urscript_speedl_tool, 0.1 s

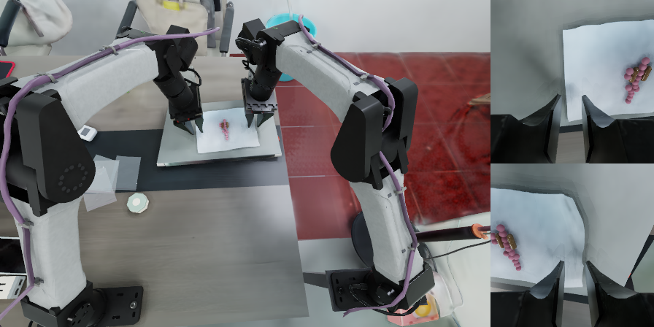R 36 512 377, -17 98 13, 98 16 13, 23. L -125 513 352, 14 98 15, 98 -16 14, 23. Camera 564, 2 90 43, 100 -3 0

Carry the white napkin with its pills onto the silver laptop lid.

speedl(in_tool([0.035, 0.049, -0.187, 0.04, 0.04, -0.02]), a=5) # right
rq_move(110) # right
speedl(in_tool([0.032, -0.056, -0.186, -0.02, -0.02, -0.04]), a=5) # left
rq_move(107) # left
